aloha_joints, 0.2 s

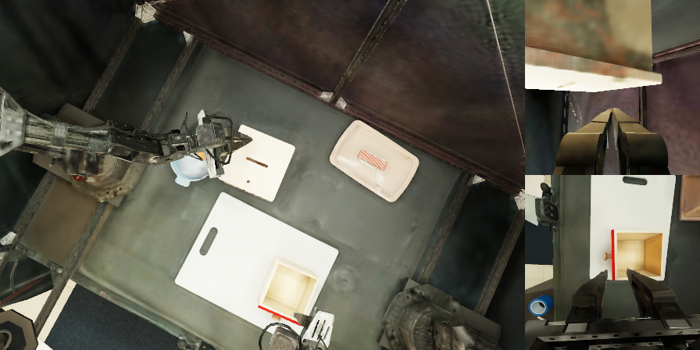R joints 28 -12 39 -19 42 35, -125 -147 135, 1 43 -90, 99 9 6, 36. L joints 25 -12 62 -29 -28 20, 208 144 146, 57 -71 -41, 78 63 -1, 0. Camera 76 38 982, 9 4 -100, 46 -89 0
[0.430, -0.216, 1.078, -0.508, -0.490, 0.352, 0.00, 0.497, -0.207, 0.676, -0.339, 0.725, 0.609, 0.61]

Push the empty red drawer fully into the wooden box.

[0.430, -0.216, 1.078, -0.509, -0.490, 0.352, 0.00, 0.498, -0.200, 0.676, -0.342, 0.719, 0.610, 0.63]
